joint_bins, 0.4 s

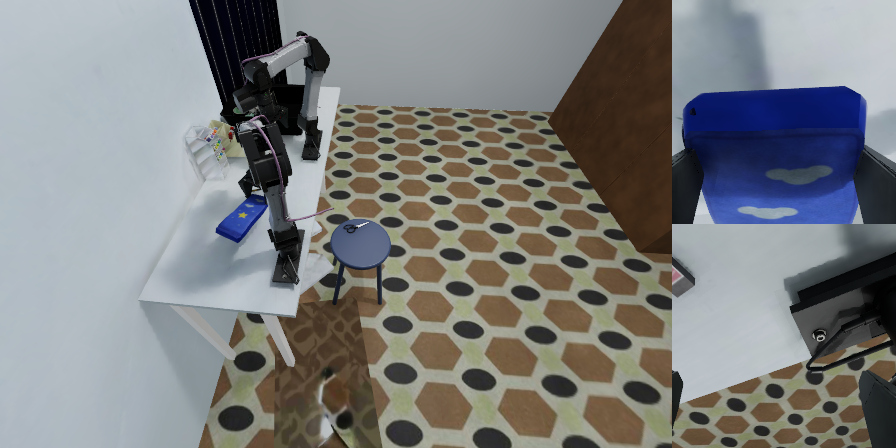R joints 42 76 64 -85 8 62, 114 -197 154, 0 -18 -98, -34 -93 17, 87. L joints -62 86 61 -69 -4 46, 131 141 108, 3 8 -100, -95 30 0, 71. Camera -197 831 846, 5 -63 -78, -100 -7 0

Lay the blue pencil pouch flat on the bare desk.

180 137 123 134 126 153 254 173 123 114 147 137 148 88
